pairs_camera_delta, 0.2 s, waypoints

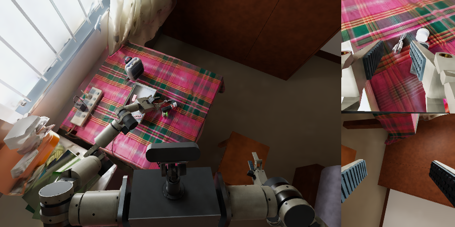R 447 239 1146, -3 -72 69, -1 -69 -73, 76. L -67 -77 1287, 59 -21 78, 62 73 -27, 36. Camera 1248, 1 -36 -93

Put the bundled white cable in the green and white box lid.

L: position x=+2 y=+1 z=+0 rotation rx=+0.1 ry=+0.3 rz=+0.2 grip=+1
